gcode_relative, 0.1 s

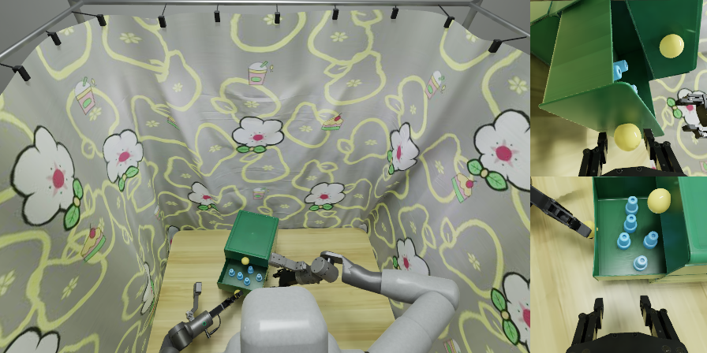R 336 -15 196, 17 62 -77, 96 -27 -1, 44. L 318 132 115, 62 -76 -22, -8 -34 94, 45. Camera -81 47 1257, 68 -3 -73, -3 -100 1

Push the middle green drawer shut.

T1 G91 G1 X-2.7 Y-11.2 Z1.7 A0.0 B0.0 C0.0 S45.4
T2 G91 G1 X12.4 Y-3.5 Z0.0 A0.0 B0.0 C0.0 S46.4
